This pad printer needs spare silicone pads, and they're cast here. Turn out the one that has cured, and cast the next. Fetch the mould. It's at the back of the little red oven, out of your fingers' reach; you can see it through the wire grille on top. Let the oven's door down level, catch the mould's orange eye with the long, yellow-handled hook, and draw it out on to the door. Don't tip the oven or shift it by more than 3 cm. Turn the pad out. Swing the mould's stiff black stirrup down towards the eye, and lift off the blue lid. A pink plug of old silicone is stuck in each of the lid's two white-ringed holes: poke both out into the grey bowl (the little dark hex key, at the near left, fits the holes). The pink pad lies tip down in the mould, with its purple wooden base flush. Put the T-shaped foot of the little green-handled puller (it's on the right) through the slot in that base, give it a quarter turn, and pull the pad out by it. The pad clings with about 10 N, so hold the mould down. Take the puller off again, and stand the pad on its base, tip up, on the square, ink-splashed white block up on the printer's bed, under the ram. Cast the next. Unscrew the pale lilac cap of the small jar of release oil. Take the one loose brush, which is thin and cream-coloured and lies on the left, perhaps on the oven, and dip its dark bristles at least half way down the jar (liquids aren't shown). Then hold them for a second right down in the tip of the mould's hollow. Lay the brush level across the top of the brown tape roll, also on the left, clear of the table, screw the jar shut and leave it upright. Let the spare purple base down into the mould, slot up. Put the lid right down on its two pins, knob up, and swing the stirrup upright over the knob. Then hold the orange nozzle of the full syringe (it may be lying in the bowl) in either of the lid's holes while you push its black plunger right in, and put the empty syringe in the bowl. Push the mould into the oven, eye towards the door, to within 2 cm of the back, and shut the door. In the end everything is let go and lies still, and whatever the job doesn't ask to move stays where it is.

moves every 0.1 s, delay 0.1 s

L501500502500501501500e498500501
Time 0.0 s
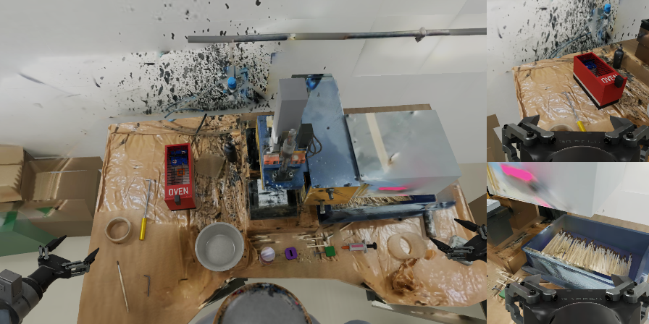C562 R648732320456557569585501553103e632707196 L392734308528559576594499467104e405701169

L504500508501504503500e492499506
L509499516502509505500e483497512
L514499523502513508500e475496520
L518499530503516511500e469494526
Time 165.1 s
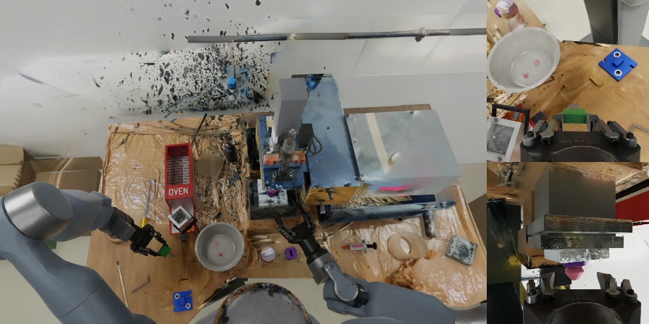C562 R534738340452509587412500452064e648697247 L437780312548586482450509414034e408632288

L497507505495493494490
L496506506496495495490
L499505504494494493490e472530485
L495508502494493494490e472532483
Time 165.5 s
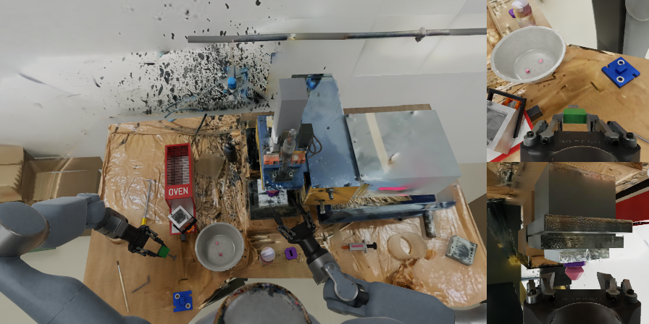C562 R534738340452509587412500452064e648697247 L436784312558578478460505409034e395644283

L497504504497496497490
L498503503498497497490
L499503502496496496490e487519491
L497505501495495496490e485523489
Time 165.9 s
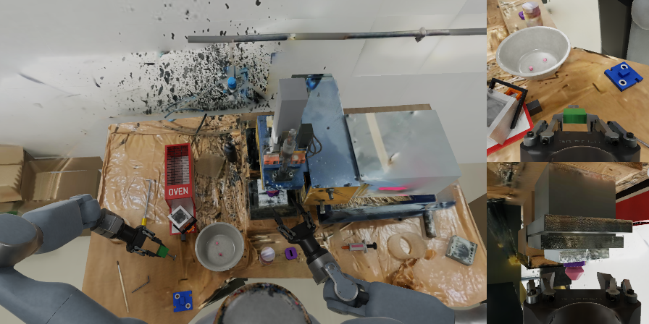C562 R534738340452509587412500452064e648697247 L435785313563574477465501406034e388652280

L498504503496495495490
L498504502496496496490
L497503501498498498490e493513493
L499501501e493508491
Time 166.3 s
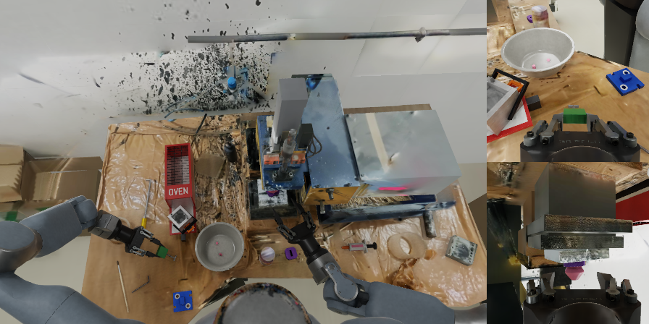C562 R534738340452509587412500452064e648697247 L434787313568570476470497405034e385659278

hold
hold
hold
L500502500500500500508
L500504500
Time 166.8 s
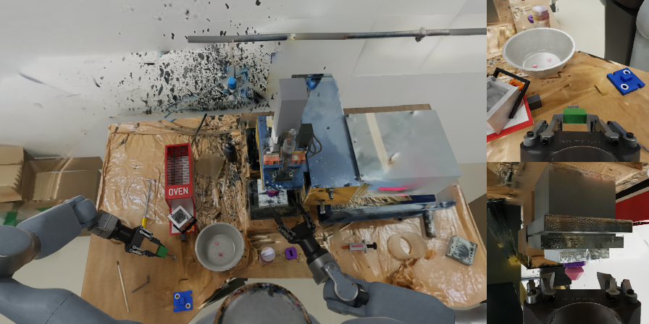C562 R534738340452509587412500452064e648697247 L434787313568569477470498405034e383661276

L499505500e491513488
L500504500e489516484
L500503501
L500504501
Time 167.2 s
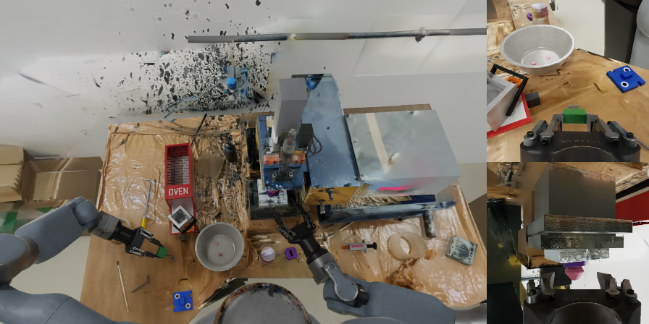C562 R534738340452509587412500452064e648697247 L434789313568569477470498405034e380665273

L498505501e494513491
L499504501e492515487
L499503502
L498504501
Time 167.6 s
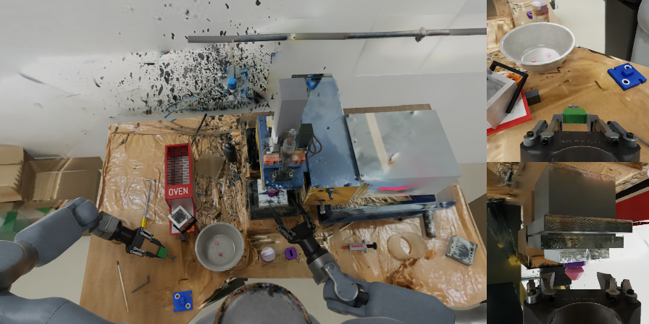C562 R534738340452509587412500452064e648697247 L434790314568569477470498405034e379669271

L496505500
L497504500e495512491
L498504500e494514489
L497504500
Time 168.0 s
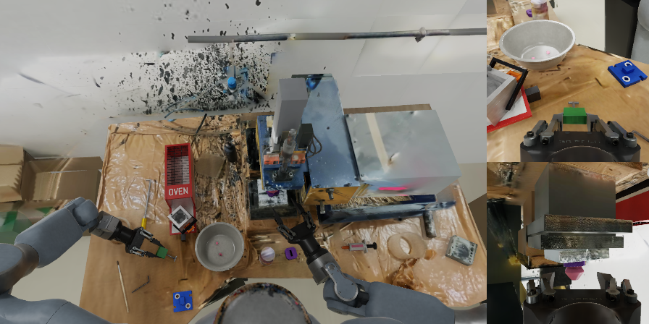C562 R534738340452509587412500452064e648697247 L433792314568569477470498405034e378672270

L497505500
L497504500
L497504500e497510495
L498505501e497512493
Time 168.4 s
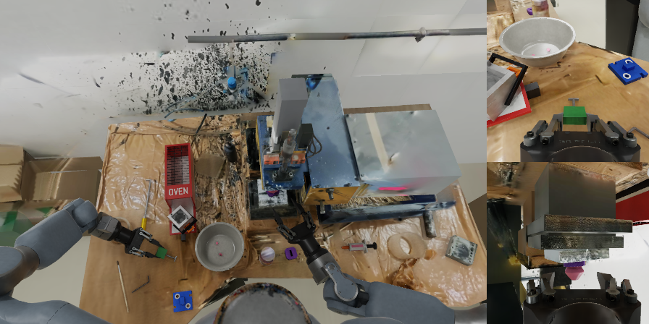C562 R534738340452509587412500452064e648697247 L432793314568569477469498405034e377674269

L497506501
L497504500
L497504500
L498505500
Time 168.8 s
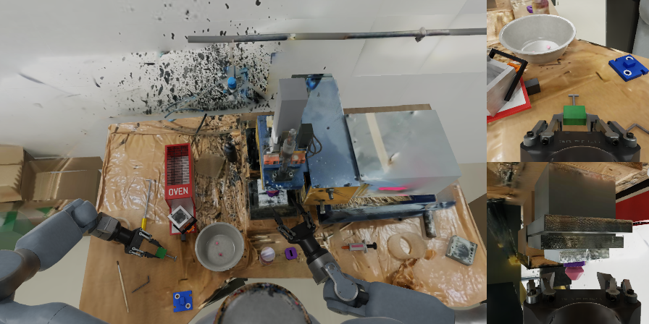C562 R534738340452509587412500452064e648697247 L431795314568569477470498405034e377677267

L498505500e498509496
L499504500e497510494
L498504500
L497505500
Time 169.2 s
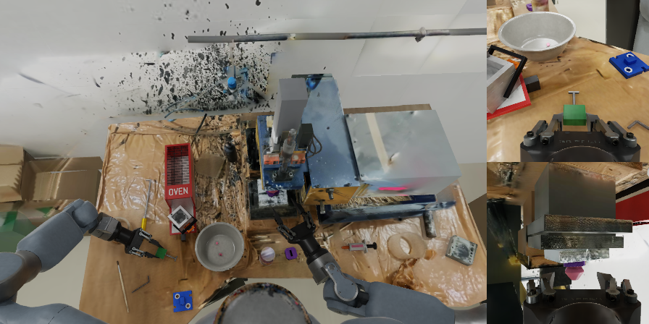C562 R534738340452509587412500452064e648697247 L431797314568569477470498405034e376679267

L497506500
L499504501
L499503500e498508495
L500503500e498509494
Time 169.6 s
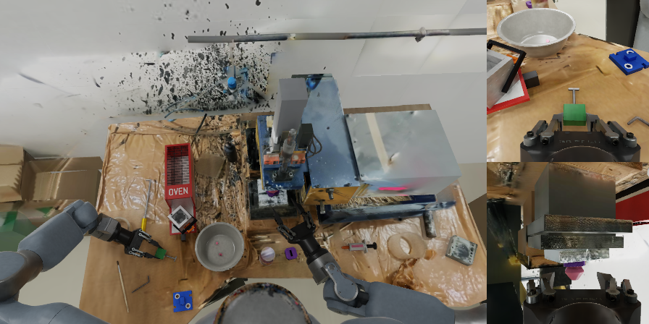C562 R534738340452509587412500452064e648697247 L430798315568569477470498405034e376681267

L499504500
L499504499
L500500500
L500500500
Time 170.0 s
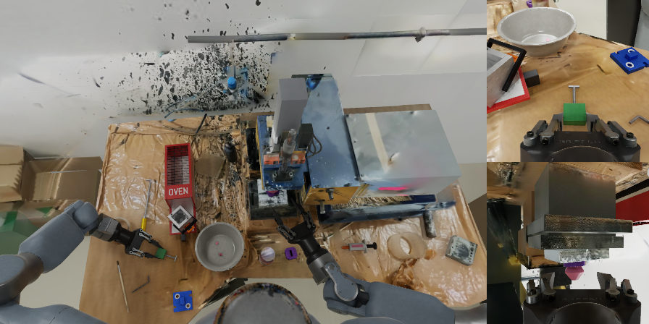C562 R534738340452509587412500452065e648697247 L430799315568569477470498405034e376683266

hold
hold
L500500500500500500529
L500500500500500500529
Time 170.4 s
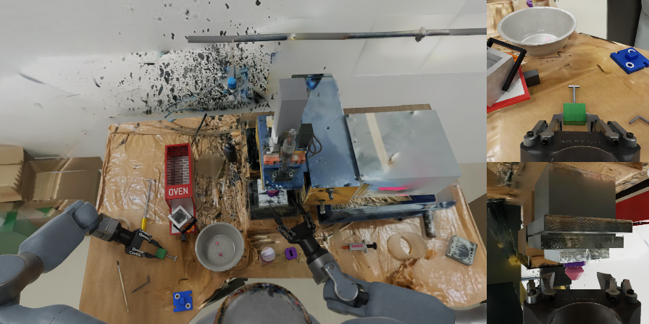C562 R534738340452509587412500452065e648697247 L430799315568569477470498405042e376683266

L500500500500500500520
L500499500500500500505
L500482500
L500465500
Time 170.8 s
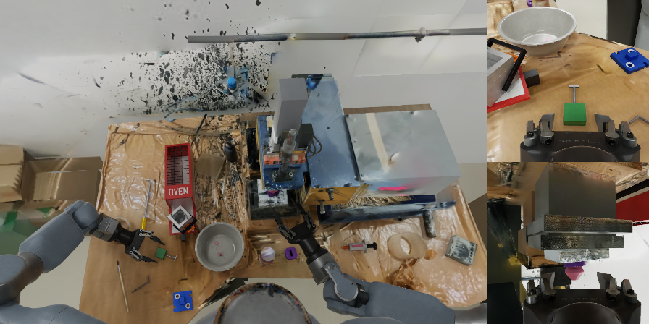C562 R534738340452509587412500452065e648697247 L430797314568570476470497405062e375681264

L502456503
L503456502
L503473502
L503491502
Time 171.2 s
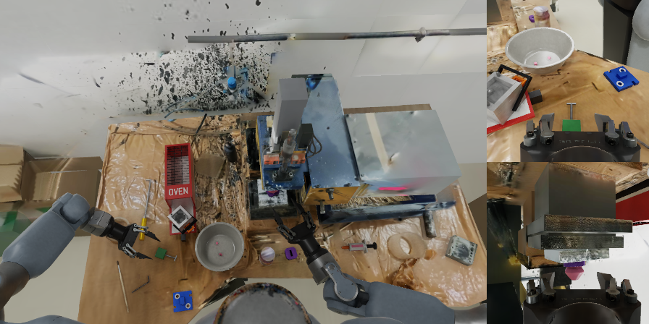C562 R534738340452509587412500452065e648697247 L430782315568570477470498405062e373678257

L502499499
hold
hold
R495501487500494498500e503487498
R482503454501480493500e506457495
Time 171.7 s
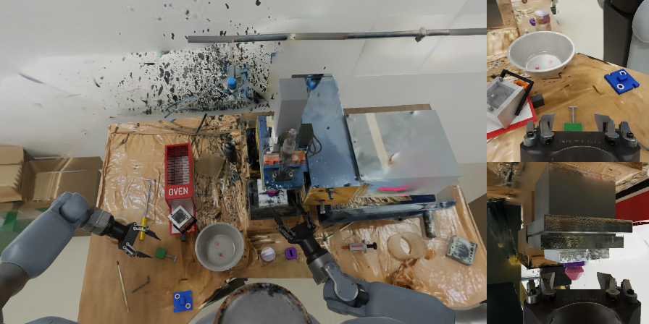C562 R533739338449509585414501449065e648692247 L430782315568570477470498405062e373678256

R472506425501469490500e505436498
R477509432499474491500e501448502
R492504469499489496500e499477502
R498500493
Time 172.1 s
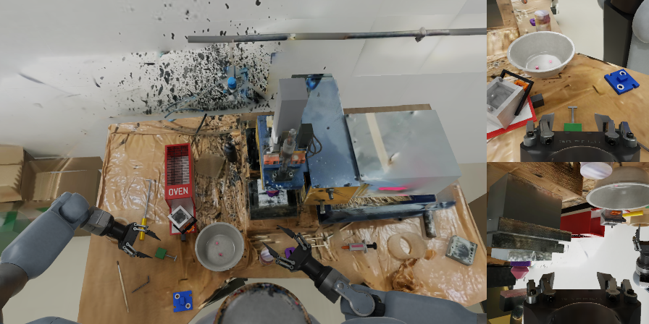C562 R525741315425516565436510424065e649676246 L430782315568569477470498405062e373678256

hold
hold
hold
R504528497496498496500e500510500
R516592486486495487500e501528496
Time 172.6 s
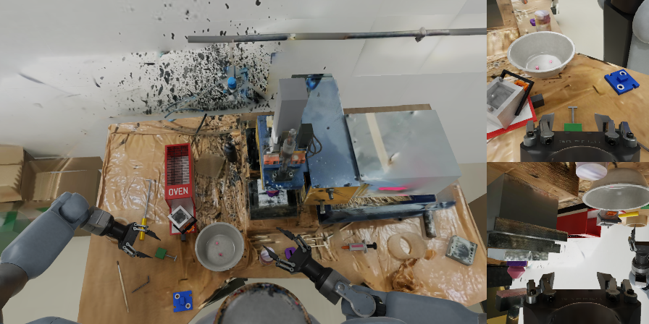C562 R524744314424519563438509422065e649678246 L430782315568569477470498405062e373678256

R533639473478494481500e500541490
R535619471480496484500e499534487
R522557486490500492500e499515492
R507512498
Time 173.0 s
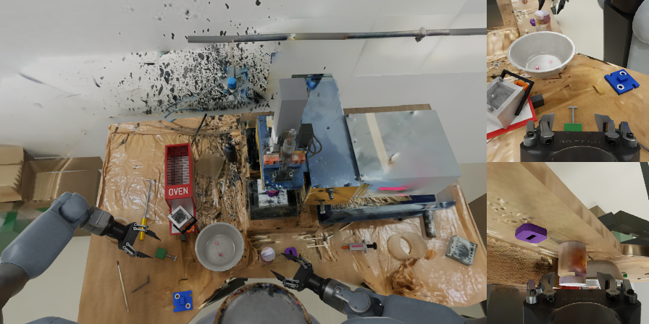C562 R534785304427547549444500417065e649688243 L430782315568569477470498405062e373678256

hold
hold
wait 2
R492505507500500500516
R485509511500500500516
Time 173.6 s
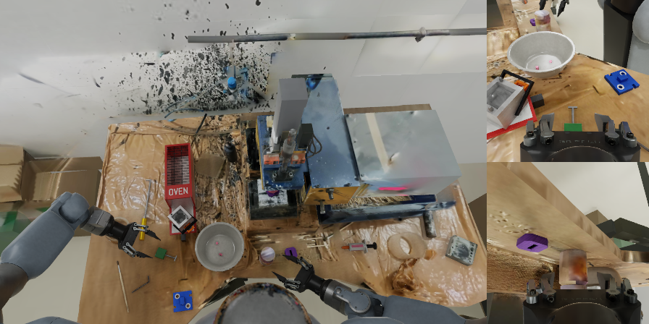C562 R533786304427548549444500417069e649691242 L430782315568569477470498405062e373678256

R485508513501500501511
R490506509
R493506507
R493506506
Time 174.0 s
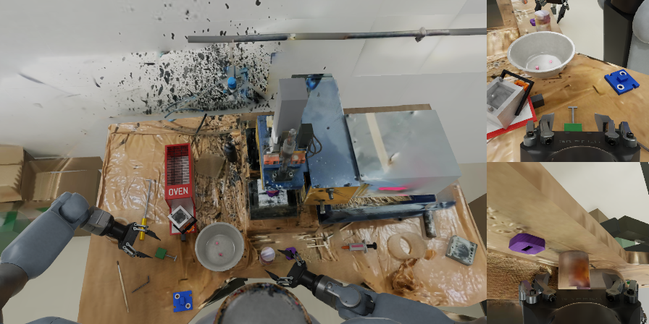C562 R529789308427547549444500417080e647700240 L430782315568569477470498405062e373678256

R493505506
R495504505
R495503504
R495504504
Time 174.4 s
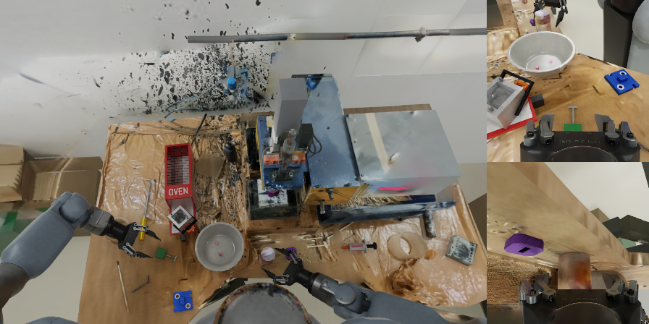C562 R526791310427547549444500417080e646704240 L430782315568569477470498405062e373678256

R495504504
R496504504
R497502502
hold
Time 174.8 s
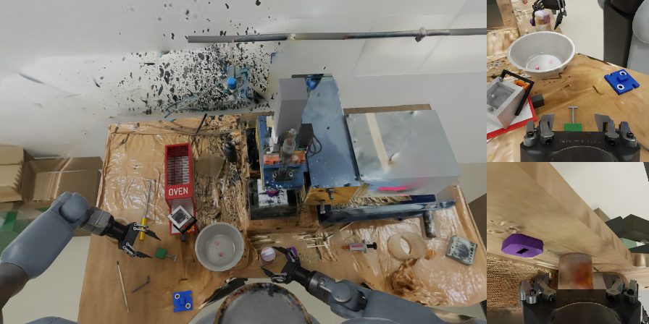C562 R525791311427547550444500417080e645707239 L430782315568569477470498405062e373678256

hold
hold
R499501500500500500460
R500501500500500500460
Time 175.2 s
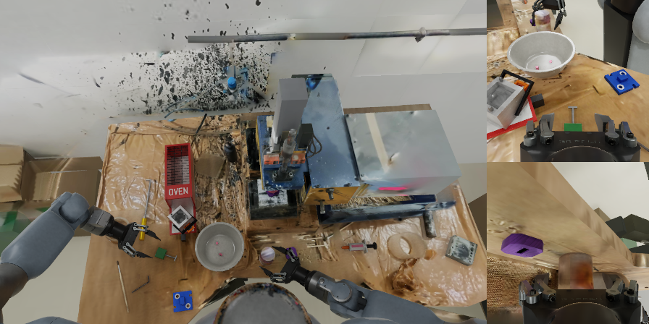C562 R525791311427547550444500417069e645707239 L430782315568569477470498405062e373678256

R500501500499500499460
R500501500500500499460
R501501500500500500460
R501501500500500500460
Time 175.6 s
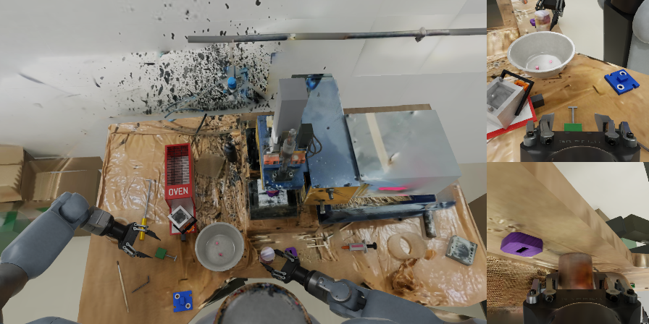C562 R524791311427547550444500417052e645707240 L430782315568569477470498405062e373677256

hold
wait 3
L511498500506506502500
L523496500512511504500
L533493500514513503500
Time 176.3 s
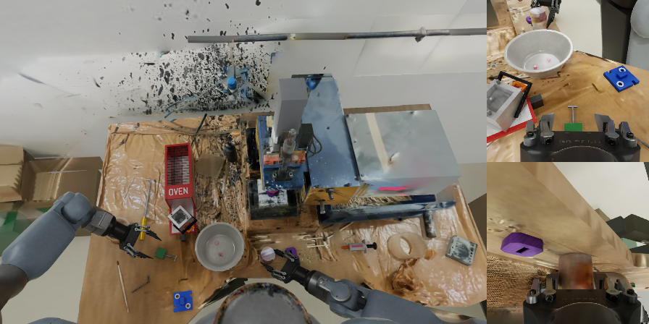C562 R524791311427547549444500417052e645707240 L433782315564574478463505407062e373677255

L533493498513513503500
L532493498512514503500
L532493500513514503500
L531494500513514504500
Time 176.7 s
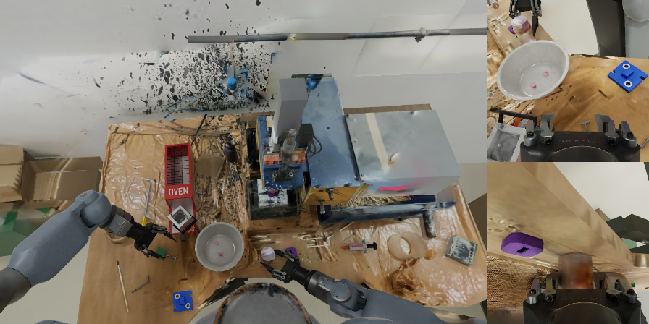C562 R524791311427547549444500417052e645707240 L445779315556581482446519418062e373676254

L531492499512515503500
L531492499511516502500
L530493500511516502500
L529493500510516502500
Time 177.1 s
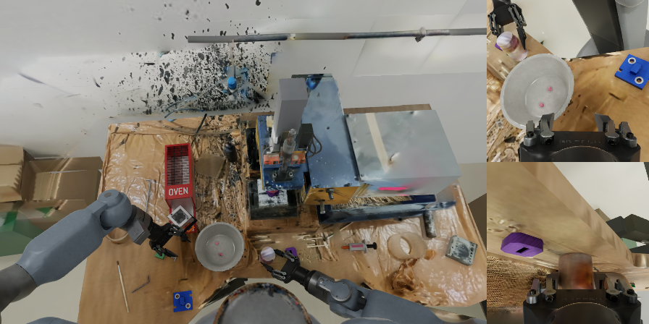C562 R524791311427547549444500417052e645707240 L457777315549586485429529436062e374675258

L529492500510517501500
L528493501510517501500
L528494501510517501500
L528494500510517501500
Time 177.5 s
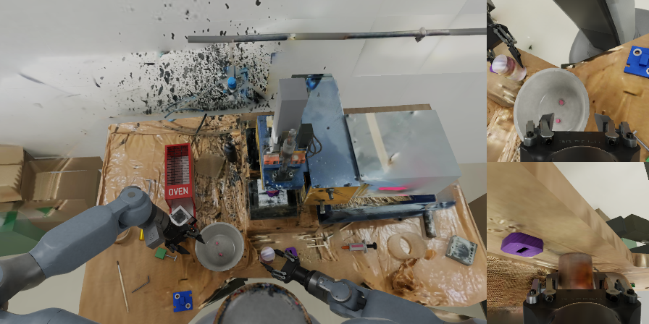C562 R524791311427547549444500417052e645707240 L469774316544589486416536460062e376673265

L528495499509517501500
L528497498509517501500
L528498498509517501500
L529498497508517501500e515490529
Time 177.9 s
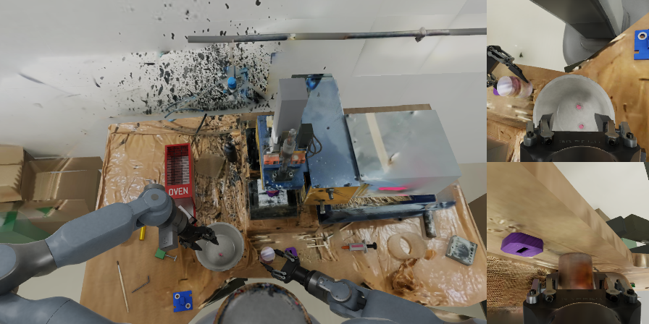C562 R524791311427547549444500417052e645707240 L480772316540591489409538486062e381670275

L529498498508517501500e518488531
L527499499508517502500
L528500498508517503500
L529500498508518503500
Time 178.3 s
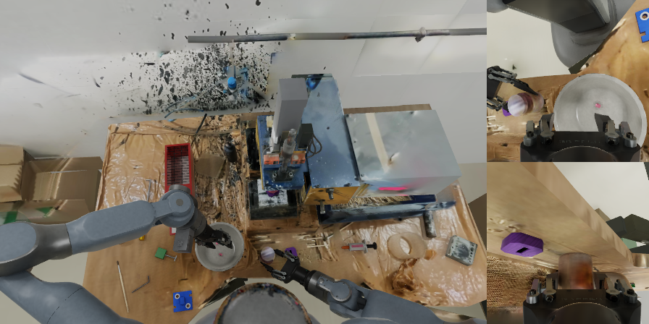C562 R524791311427547549444500417052e645707240 L492771316534594492407535514062e389667287

L529501497507518503500
L529502497507517504500
L529502498507517505500e537484534
L529502498507517506500e543481533
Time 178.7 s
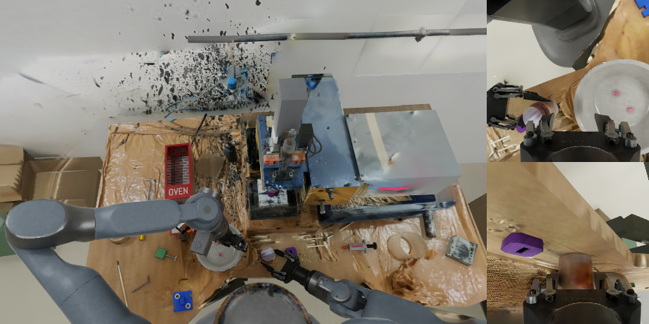C562 R524791311427547549444500417052e645707240 L504772314527596494413528540062e402664300

L527502501507516506500
L526503501506516507500
L525502501506516508500
L516501502504510504500e534484514
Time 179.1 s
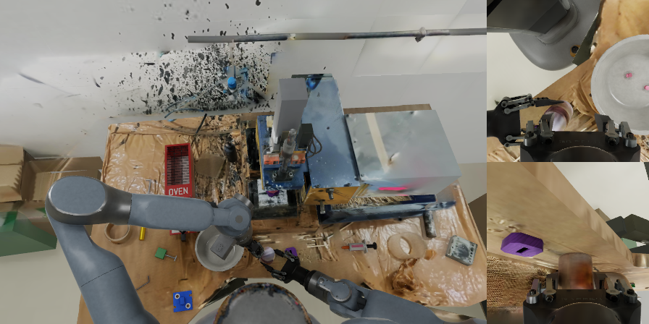C562 R524791311427547549444500417052e645707240 L515773313516599497423514562062e420658310

L514500502503508504500e532483510
L512502503503509507500
L516501501502510506500
L510500503502505503500
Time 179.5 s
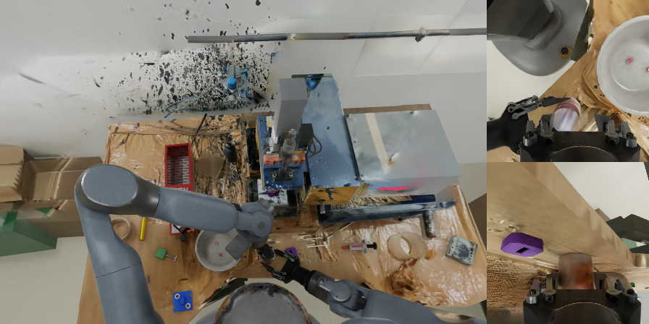C562 R524791311427547549444500417052e645707240 L521773312509600499431507572062e433654315

L508500502502504503500
L508500501501505503500
L509500501501505503500
L507500502501503503500
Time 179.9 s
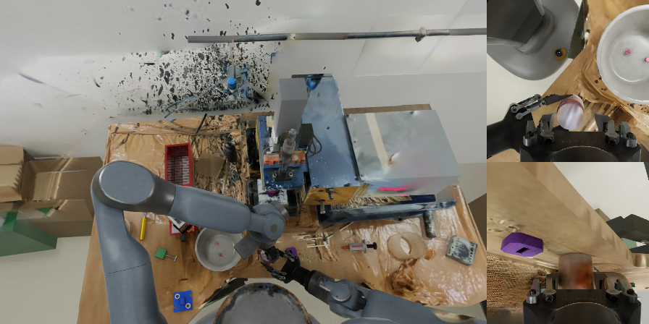C562 R524791311427547549444500417052e645707240 L524774313505600501435502576062e441653316

L507500501501503502500
L506500502501504502500e508506504
L506500501501504502500e508507504
L507501499500503502500
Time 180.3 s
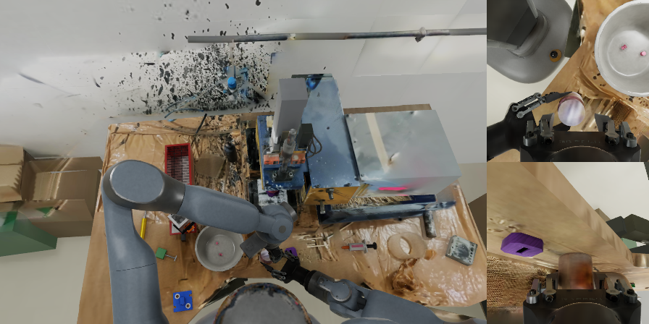C562 R524791311427547549444500417052e645707240 L526773313501600502439499579062e445653317

L504501500
L503500501
hold
hold
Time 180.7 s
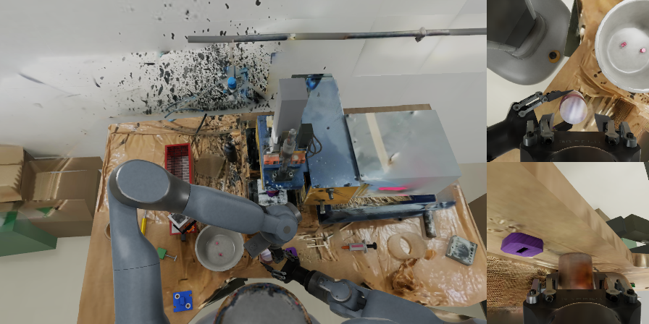C562 R524791311427547549444500417052e645707240 L527774313500600502440498580062e447654318

hold
L501507500
L501512500
L500513499
L501509499
L501508500e497513503
